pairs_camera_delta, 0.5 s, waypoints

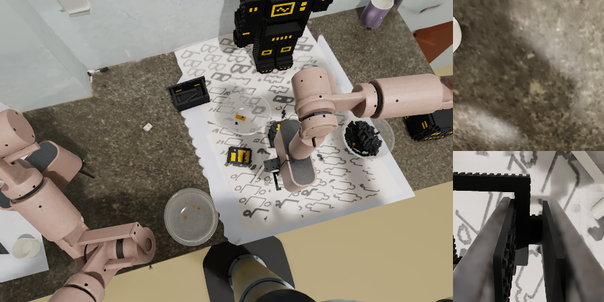R 151 53 763, 0 29 96, -16 -94 29, 11. L -384 98 715, 2 29 96, 56 -80 23, 82. Camera 833, 0 -30 -96

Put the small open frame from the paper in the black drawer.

R: position x=-141 y=-99 z=+17 rotation rx=+10.4 ry=-14.8 rz=+10.5 grip=-11 | L: position x=+0 y=+0 z=+0 rotation rx=-0.1 ry=+0.0 rz=+0.0
